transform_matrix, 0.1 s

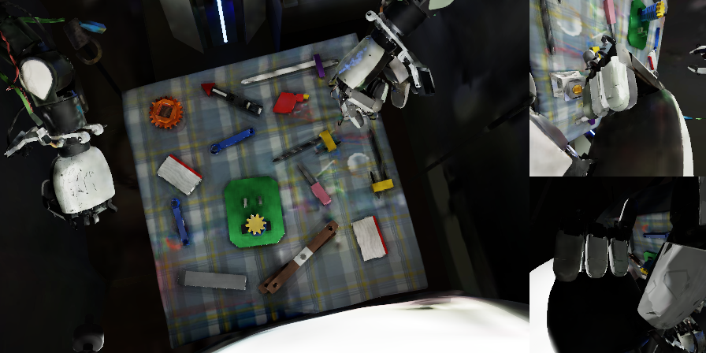R 424 -330 129, -9 0 -100, -98 -16 9, 46, tips 38 111 73, 40 41 79, 22 77 8, 37 76 -6, 51 75 -20. L 393 226 83, 23 12 -97, 26 -97 -6, 61, tips 44 -113 70, 41 -26 73, 27 -70 9, 41 -69 -5, 55 -66 -17. Camera 666 -52 1104, -19 5 -98, 23 97 0
right matrix: 0.161 -0.983 -0.088 0.424 -0.987 -0.162 -0.003 -0.330 -0.011 0.087 -0.996 0.129; gripper: 0.046; thumb: 0.038 0.111 0.073; index: 0.040 0.041 0.079; middle: 0.022 0.077 0.008; ring: 0.037 0.076 -0.006; little: 0.051 0.075 -0.020
left matrix: 0.939 0.255 0.229 0.393 0.234 -0.965 0.117 0.226 0.251 -0.057 -0.966 0.083; gripper: 0.061; thumb: 0.044 -0.113 0.070; index: 0.041 -0.026 0.073; middle: 0.027 -0.070 0.009; ring: 0.041 -0.069 -0.005; little: 0.055 -0.066 -0.017

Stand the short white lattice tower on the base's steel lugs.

right matrix: 0.162 -0.983 -0.083 0.424 -0.987 -0.163 -0.004 -0.333 -0.010 0.082 -0.997 0.130; gripper: 0.052
left matrix: 0.955 0.159 0.251 0.379 0.143 -0.987 0.080 0.218 0.261 -0.041 -0.965 0.083; gripper: 0.060; index: 0.041 -0.025 0.073
